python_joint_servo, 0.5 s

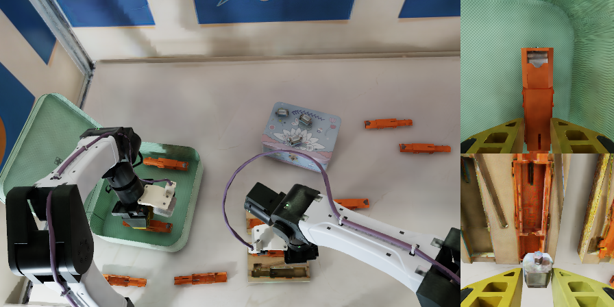R joints 55 105 74 -64 5 -39, 192 -63 52, 1 -12 -99, 100 7 0, 19. L joints 4 107 70 -75 8 100, 242 298 45, -36 -16 -92, -93 10 35, 18. Camera 11 7 856, 45 11 -89, 5 -99 -10
right.servo_j([0.959, 1.830, 1.287, -1.111, 0.090, -0.673])
right.gripper.move(0.019)
left.servo_j([0.062, 1.870, 1.230, -1.311, 0.136, 1.749])
left.gripper.move(0.018)

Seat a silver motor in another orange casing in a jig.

right.servo_j([0.972, 1.836, 1.290, -1.101, 0.085, -0.644])
right.gripper.move(0.013)
left.servo_j([0.074, 1.880, 1.234, -1.350, 0.126, 1.764])
left.gripper.move(0.004)
